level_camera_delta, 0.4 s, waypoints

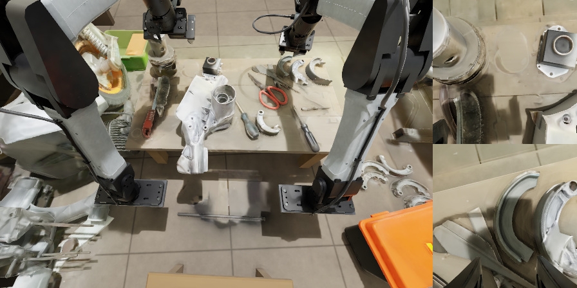R 259 448 589, 7 91 41, 97 3 -23, 42. L -136 352 533, 1 89 45, 100 1 -4, 97. Camera 551, -2 90 43, 100 2 0

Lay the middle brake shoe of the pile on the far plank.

R461514379494436496499 L500500500500500500501
